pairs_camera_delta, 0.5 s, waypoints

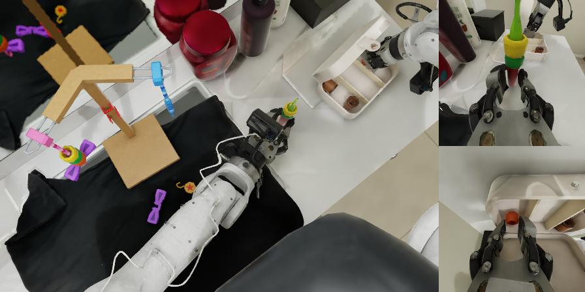R 369 -219 1023, -23 -3 97, -70 70 -15, 26. L 148 -63 953, 60 -72 34, 80 58 -16, 21. Camera 980, 0 -21 -98

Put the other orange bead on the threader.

R: position x=+2 y=+0 z=-15 rotation rx=-0.2 ry=+0.2 rz=+0.0 grip=-26 | L: position x=+0 y=+0 z=+0 grip=-21
